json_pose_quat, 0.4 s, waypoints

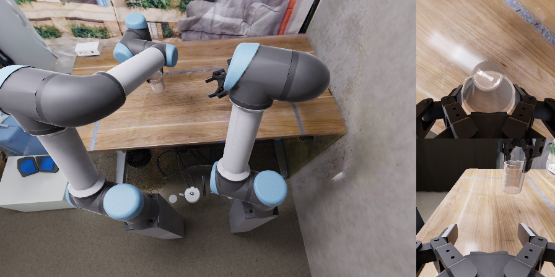R 522 -79 137, -5 93 -37, 100 5 0, 85. L 603 175 160, 0 0 -100, 62 -78 0, 67. Camera -170 -38 954, 46 -2 -89, -9 -100 -2
{"right": {"position": [0.522, -0.079, 0.137], "rotation": [0.408, -0.570, -0.599, -0.388], "gripper": 0.085}, "left": {"position": [0.603, 0.175, 0.160], "rotation": [0.000, 0.944, 0.330, -0.001], "gripper": 0.067}}

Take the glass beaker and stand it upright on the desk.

{"right": {"position": [0.522, -0.088, 0.141], "rotation": [0.406, -0.569, -0.601, -0.387]}, "left": {"position": [0.673, 0.253, 0.146], "rotation": [0.000, 0.769, 0.639, -0.002], "gripper": 0.027}}
